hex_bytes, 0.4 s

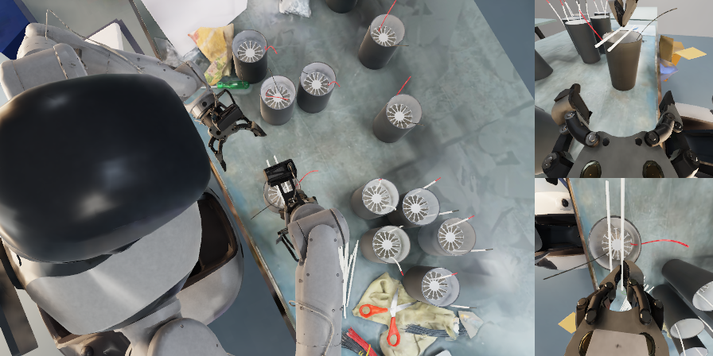R 62 1100 120, -15 92 36, 93 0 38, 2. L -53 1160 245, 66 14 -74, -74 0 -67, 120. Camera 1266, 0 99 16, 100 0 0

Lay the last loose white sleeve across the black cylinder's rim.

7FC8067FA7FD7F47FEFFF80080080080080080000C
